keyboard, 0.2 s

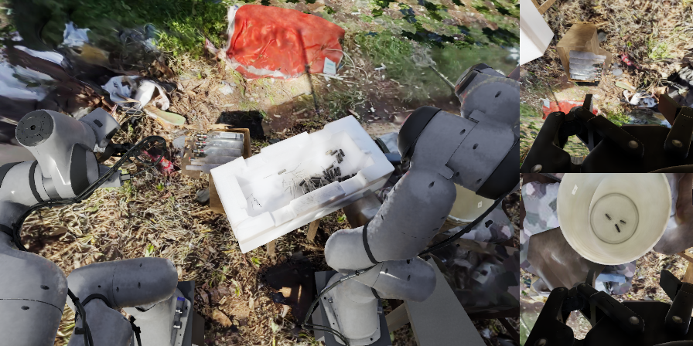R 692 889 661, 0 100 3, -99 0 -15, 88. L -416 734 521, -1 89 45, -100 0 -3, 89. Camera 1084, -2 85 53, 100 2 0

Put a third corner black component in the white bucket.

R> x1
